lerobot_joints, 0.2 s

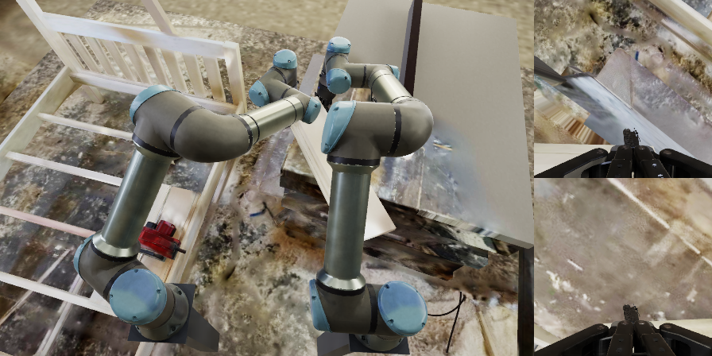R joints 88 -42 65 -109 -86 -112, 760 -181 23, -8 6 -100, -94 -35 5, 0. L joints 55 -42 67 -119 -94 34, 711 -49 23, 2 -8 -100, 93 37 -1, 0. Camera -153 -3 987, 53 2 -85, 4 -100 0
{"right_j1.pos": 88.1, "right_j2.pos": -42.1, "right_j3.pos": 65.1, "right_j4.pos": -109.1, "right_j5.pos": -86.5, "right_j6.pos": -111.8, "right_grip.pos": 0, "left_j1.pos": 55.1, "left_j2.pos": -41.9, "left_j3.pos": 67.2, "left_j4.pos": -119.2, "left_j5.pos": -93.9, "left_j6.pos": 34.1, "left_grip.pos": 0}

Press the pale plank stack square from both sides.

{"right_j1.pos": 87.7, "right_j2.pos": -42.1, "right_j3.pos": 65.1, "right_j4.pos": -109.0, "right_j5.pos": -86.3, "right_j6.pos": -112.4, "right_grip.pos": 0, "left_j1.pos": 55.1, "left_j2.pos": -42.8, "left_j3.pos": 69.0, "left_j4.pos": -120.3, "left_j5.pos": -94.1, "left_j6.pos": 34.2, "left_grip.pos": 0}
